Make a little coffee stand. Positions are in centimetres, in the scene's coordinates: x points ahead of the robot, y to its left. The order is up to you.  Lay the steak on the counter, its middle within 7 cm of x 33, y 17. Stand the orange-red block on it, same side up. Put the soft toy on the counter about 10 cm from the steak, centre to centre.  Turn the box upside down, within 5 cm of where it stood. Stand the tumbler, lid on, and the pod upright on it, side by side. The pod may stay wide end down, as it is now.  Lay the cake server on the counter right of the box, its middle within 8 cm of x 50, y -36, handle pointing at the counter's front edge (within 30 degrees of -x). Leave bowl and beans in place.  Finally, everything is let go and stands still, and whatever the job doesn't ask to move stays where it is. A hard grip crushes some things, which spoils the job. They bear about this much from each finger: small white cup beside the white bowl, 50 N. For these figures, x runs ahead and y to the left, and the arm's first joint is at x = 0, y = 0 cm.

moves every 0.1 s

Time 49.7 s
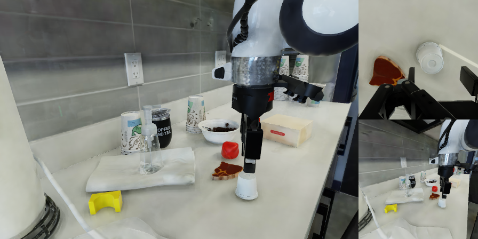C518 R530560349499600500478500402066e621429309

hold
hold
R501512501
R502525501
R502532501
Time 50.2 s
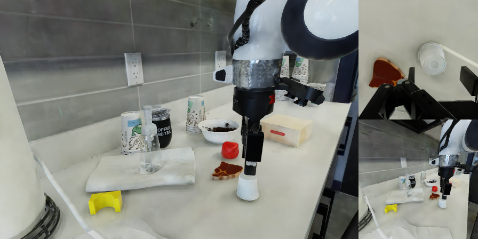C518 R531563349499600500478500402066e620429309

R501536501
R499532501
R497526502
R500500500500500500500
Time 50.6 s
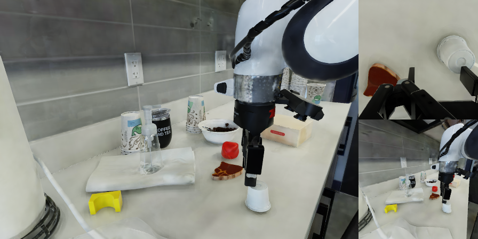C518 R531568349498600500478500402066e615428312

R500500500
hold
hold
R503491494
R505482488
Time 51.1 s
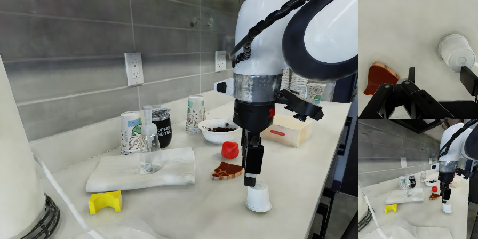C518 R531568349498600500478500402066e616428311

R508481477499500498500
R510481468
R510487474
R509492484
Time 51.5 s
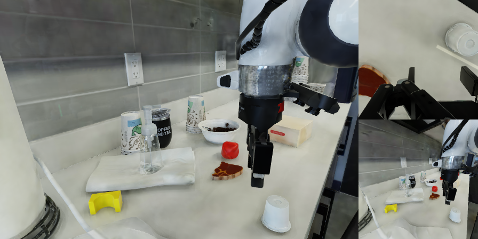C518 R532563341499600500478500402066e622429308

R507496494
R505498498
R503498499
R502499499
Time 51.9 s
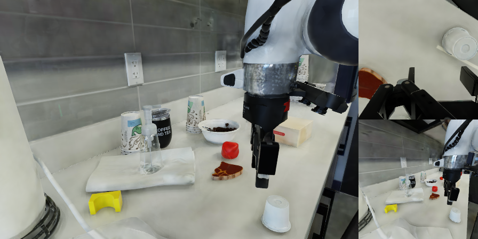C518 R534563340499600500478500402066e625430306

hold
hold
hold
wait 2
R504499487499502495500
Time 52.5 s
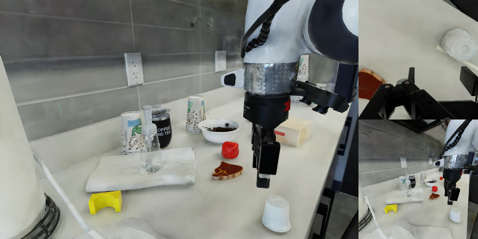C518 R534563340500600500478500403066e625430306

R509498474498504491500
R510497465497505489500
R509497461497506489500
R505497472498504492500
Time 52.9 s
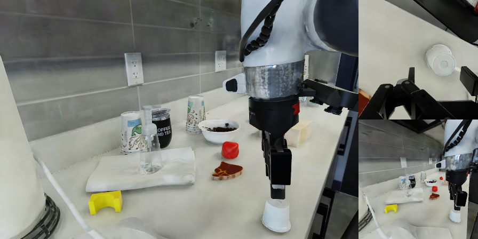C518 R538562331511599496473499404066e626430305

R502498485499503495500
R499499494
R498500498
R497500499
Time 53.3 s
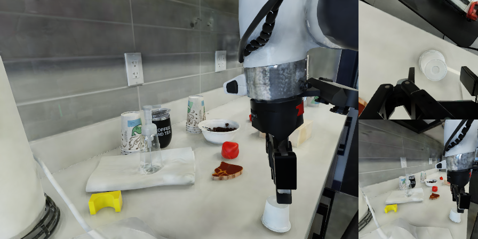C518 R539562328513599496472500404066e626430305

R497500499
R497501499
R498501499
R498502499
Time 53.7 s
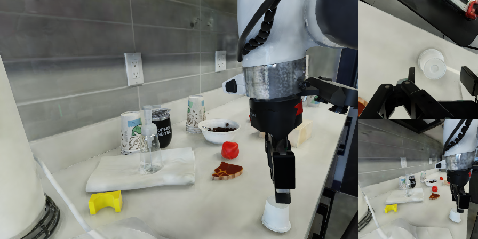C518 R538562328513599496471500404066e625430305

R499502500
hold
hold
hold
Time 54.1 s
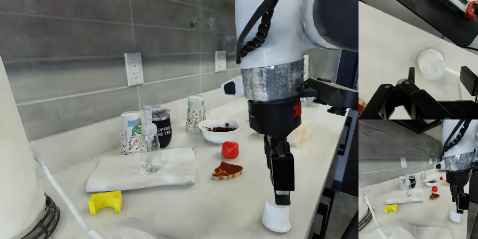C518 R538562328514599495471499404066e624430306

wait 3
R500510501
R500521500
R500527500
R500531501
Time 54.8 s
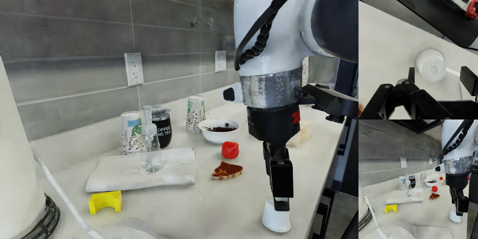C518 R538566327515599495471499404066e621429307

R501528502
R501523503
R501516504
R501510504
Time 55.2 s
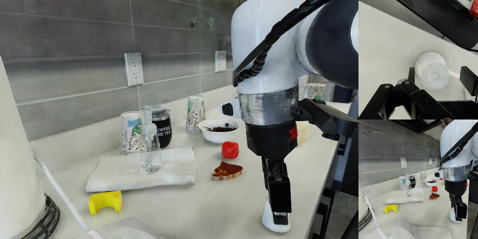C518 R538571327515599494471499404066e615428310

R501506504
R501504504
R501503505502499502460
R502503504502499502460
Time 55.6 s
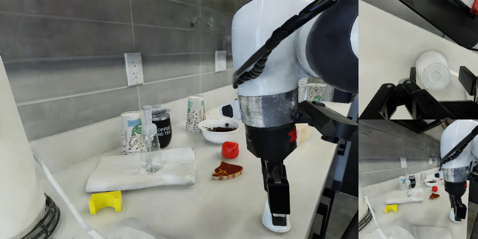C518 R538572327514599494471499404058e614428310

R502503504501499501460
R502501503501499501460
R501500502501499500460
R501499502501499500461
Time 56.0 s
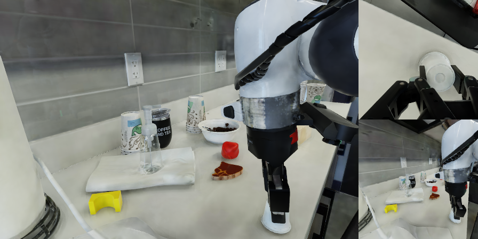C518 R538573327514599495471499404040e614428310

R501499502501499500461
R501499502500500500461
hold
hold
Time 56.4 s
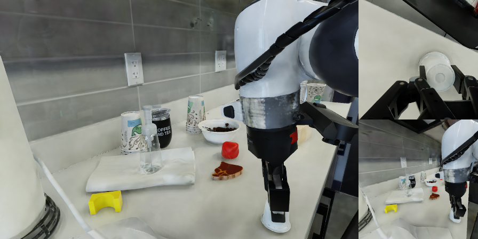C518 R538573328514599496471500404040e615429309

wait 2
R500488500
R500476499
R501466499
R501459498
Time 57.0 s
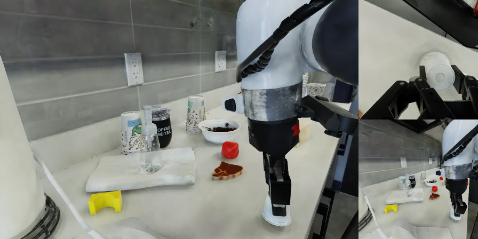C518 R538569329513599497471501404040e619429308

R499466498
R499476496
R499487495
R500493494497499498490
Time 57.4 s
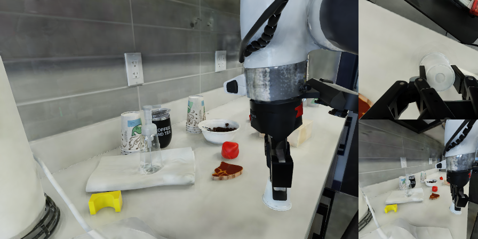C518 R538562329512599498471502404040e626430304

R500496493497499498490
R500496493497499498490
R498496494497499499490
R497496494
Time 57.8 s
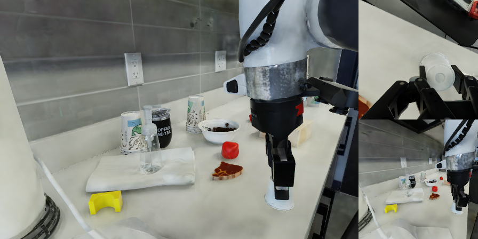C518 R539562329513599497471501404040e626430305

R497498495
R498500496
R499501497
R499502498
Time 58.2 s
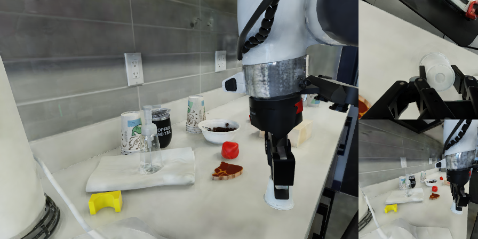C518 R538561328513599496472500404040e626430305

R499502498
R500501499
hold
hold
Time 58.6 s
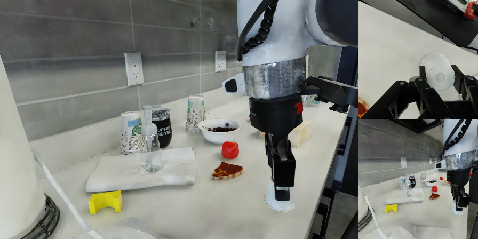C518 R538561328514599495472499404040e626430305

hold
R507499512501503500490
R514497524501505500490
R528494544501510500490
R541492563501514500490
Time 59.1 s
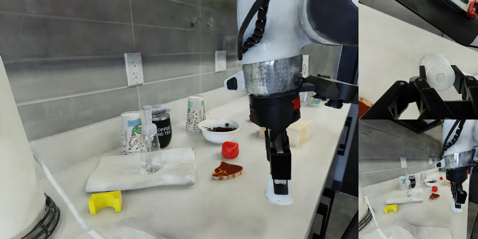C518 R541561333513599492465497406040e627430305

R551490576503516500490
R557488580504516500490
R559488579504516500490
R559488577504516499490
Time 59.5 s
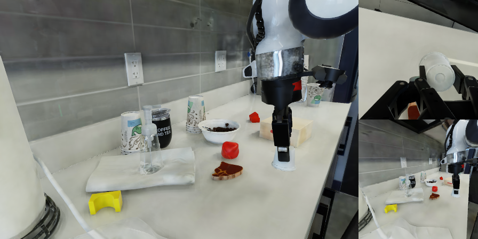C518 R554558356511599490450497414040e630431302

R558489576503516499490
R557489575503516498490
R556488576503516498490
R554488577502516497490
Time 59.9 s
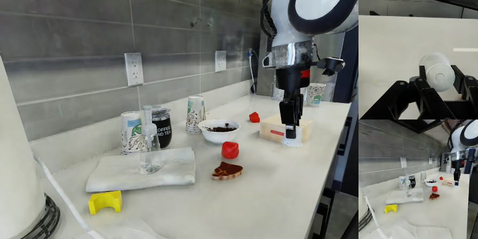C518 R569554377508599490435497424040e628431301

R554489578501515497490
R553491579500514496490
R553492579500514496490
R553493579499515495490
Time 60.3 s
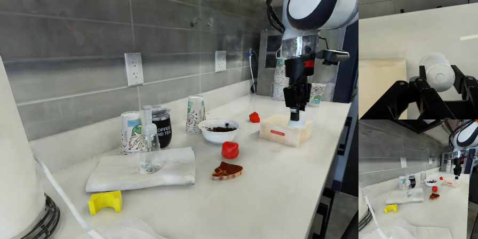C518 R582551397505599489425497434040e623429307

R553493579499516495490
R553493579499517495490
R546502568499514495490
R537511556499511495490
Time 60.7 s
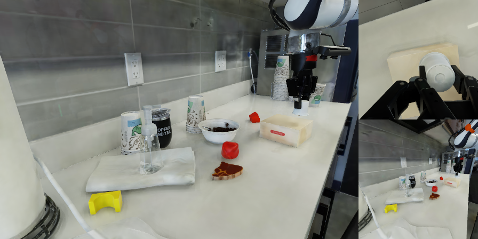C518 R598549420504599489413498450040e617428323

R523518536498507496490
R512522522499503497490
R504520513
R501517509
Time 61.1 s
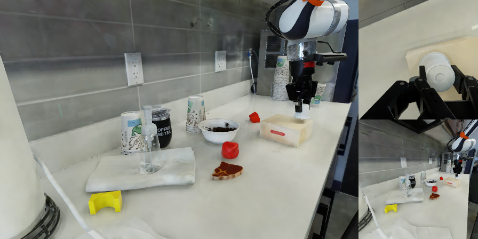C518 R603555426507599485411499454040e613429332

R500510507
R500505506
R500502506
R500500506
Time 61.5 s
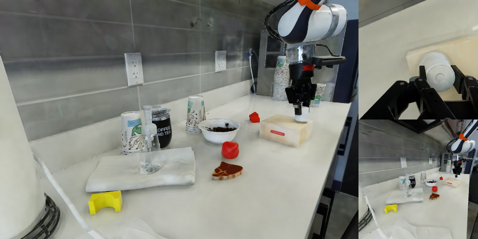C518 R603556426507599485411500454040e612430334

R500500506
R500500506
R500501504
R500501502
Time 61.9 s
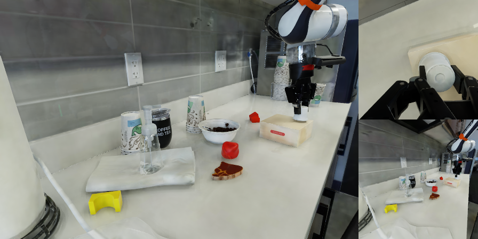C518 R603556428507599487411500454040e612430334

hold
R499501499
R499501498
R499501498
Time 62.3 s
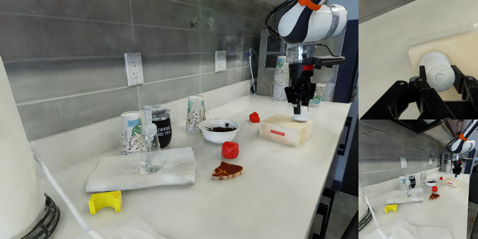C518 R603556428507599487411500454040e612430334

hold
hold
hold
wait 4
R500499500500500500526
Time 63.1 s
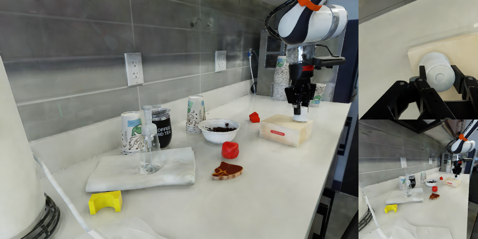C518 R603557427507599487411500454040e612430334

R500499500500500500526
R500499500500500500526
R500499500500500500519
R500499500500500500510
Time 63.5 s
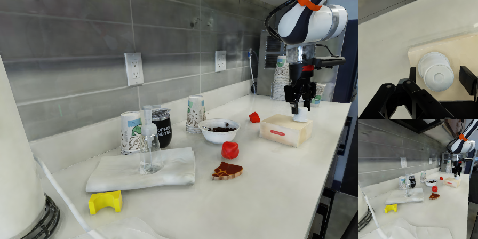C518 R603557427507599487411500454064e612430334

hold
hold
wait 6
R497485499
R494470498500501500500
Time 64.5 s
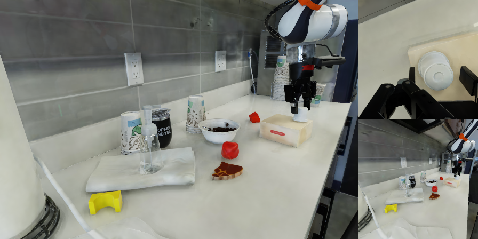C518 R602556428507599488411500454065e612430334

R472454492498510500500
R452444486497519500500
R429450481496525500491
R416462477495528499491
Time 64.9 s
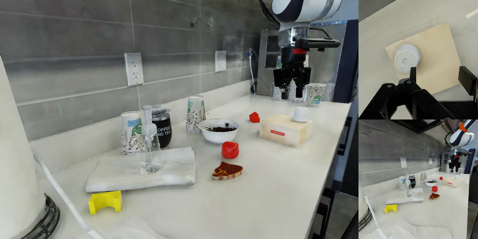C518 R592543426503599487406498465062e614428327

R410478475494527498491
R409490475494526498500
R410498476494526497494
R410503478493526497500
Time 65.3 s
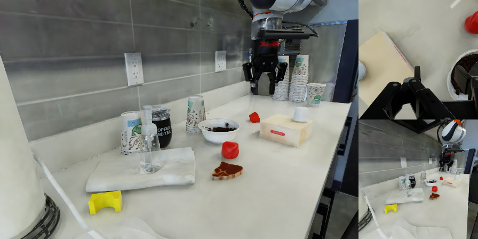C518 R561536417497599484400496493051e610428326

R410509479493527497494
R409515481493528497500
R412524483493529497493
R415532486494529498495
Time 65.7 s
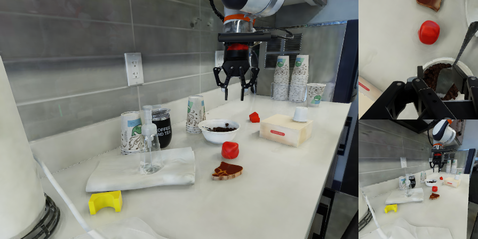C518 R534539409493598480402497520043e604430331

R430535491495525498495
R444534494496521498500
R465525499497514498500
R480515502497508498500
